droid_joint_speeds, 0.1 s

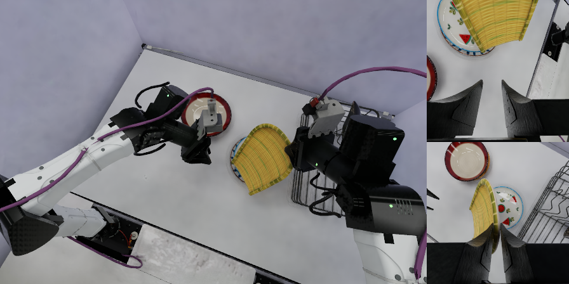R joints 16 89 92 -47 -18 -7, 374 -149 264, 57 48 -67, 56 -82 -12, 11. L joints -24 94 78 -39 44 18, 306 53 183, 11 -80 -58, -85 -38 36, 34. Camera 159 -21 748, 32 12 -94, 33 -94 -1

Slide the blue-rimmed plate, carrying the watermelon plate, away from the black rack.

[0.12, 0.01, 0.09, 0.17, 0.71, -0.18, 1.00, -0.24, -0.32, -0.65, 0.65, -0.43, 0.30, 0.63]
